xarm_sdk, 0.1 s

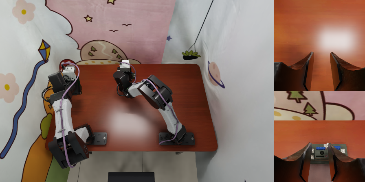R 436 54 58, 97 0 -26, 0 -100 -1, 32. L 267 320 149, 76 0 -65, 0 -100 1, 33. Camera -179 -43 970, 46 2 -89, 1 -100 -2
right.set_servo_cartesian([435.7, 53.9, 58.1, -178.2, -75.0, -1.6])
right.set_gripper_position(317)
left.set_servo_cartesian([266.8, 320.4, 148.7, 179.4, -49.4, 0.4])
left.set_gripper_position(318)

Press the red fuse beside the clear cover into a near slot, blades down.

right.set_servo_cartesian([431.2, 46.6, 105.6, -166.3, -69.4, -11.6])
right.set_gripper_position(319)
left.set_servo_cartesian([266.9, 320.5, 148.4, 179.4, -49.3, 0.5])
left.set_gripper_position(317)
